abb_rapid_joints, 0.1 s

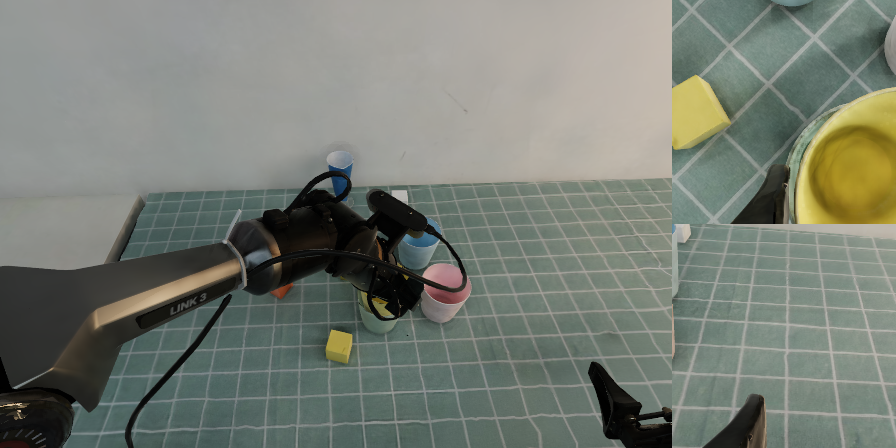R joints 0 -1 1 -1 25 -4, 169 -297 153, 92 -2 -38, 1 -100 9, 100. L joints -46 104 -75 4 38 -4, 315 -17 126, 30 -31 -90, -71 -70 0, 76. Camera 27 36 584, 66 3 -75, -1 -100 -4
T_ROB_R: MoveAbsJ [0.2,-1.2,0.8,-0.9,25.0,-4.1], vmax, fine, tool0;
T_ROB_R: g_MoveTo 100.4;
T_ROB_L: MoveAbsJ [-45.7,104.0,-74.7,4.0,37.6,-4.2], vmax, fine, tool0;
T_ROB_L: g_MoveTo 75.8;

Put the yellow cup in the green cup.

T_ROB_L: MoveAbsJ [-45.2,106.0,-72.7,4.5,34.1,-4.8], vmax, fine, tool0;
T_ROB_L: g_MoveTo 74.0;
